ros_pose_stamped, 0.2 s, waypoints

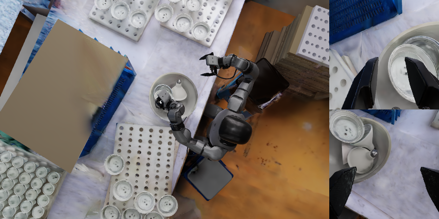R 225 -275 275, 74 32 -60, 39 -92 -2, 82. L 387 -35 234, 68 -18 -72, -45 -87 -22, 34. Camera 297 104 1504, 3 -8 -100, -94 -34 0
right_pose: {position: {x: 0.2254, y: -0.2753, z: 0.2748}, orientation: {x: -0.876, y: -0.174, z: -0.439, w: 0.096}}
right_gripper: {position: 0.0818}
left_pose: {position: {x: 0.3869, y: -0.0347, z: 0.2335}, orientation: {x: -0.889, y: 0.259, z: -0.377, w: 0.012}}
left_gripper: {position: 0.0339}

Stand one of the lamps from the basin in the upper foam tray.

left_pose: {position: {x: 0.3899, y: -0.0283, z: 0.2035}, orientation: {x: -0.889, y: 0.261, z: -0.377, w: 0.012}}
left_gripper: {position: 0.0342}
